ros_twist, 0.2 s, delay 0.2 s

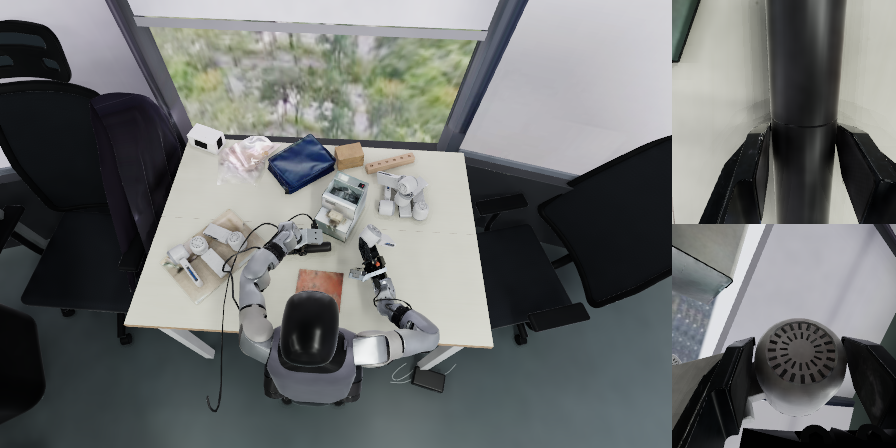R 344 -126 165, 85 40 34, -49 41 77, 55. L 372 73 20, 13 -21 -97, -99 -14 -10, 36. Camera -177 -44 1176, 49 1 -87, 6 -100 2

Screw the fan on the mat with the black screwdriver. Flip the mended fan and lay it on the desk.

right_twist: {linear: {x: 0.005, y: -0.051, z: 0.028}, angular: {x: -0.99, y: -0.75, z: -0.11}}
right_gripper: {position: 0.014}
left_twist: {linear: {x: 0.002, y: 0.000, z: -0.001}, angular: {x: 0.00, y: 0.00, z: 0.01}}
left_gripper: {position: 0.000}
